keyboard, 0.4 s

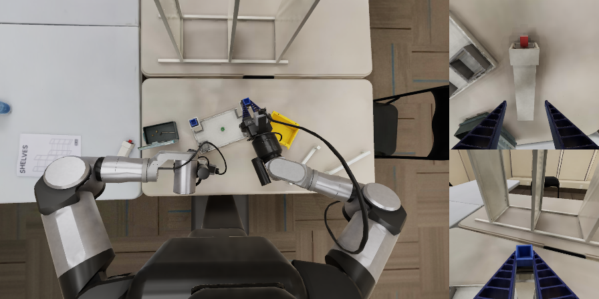R 113 645 198, -33 25 91, 94 0 34, 24. L -129 782 -44, -8 100 2, -24 0 -97, 59. Camera 849, 4 100 2, 100 -4 0

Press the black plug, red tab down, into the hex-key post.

R> f16 x23
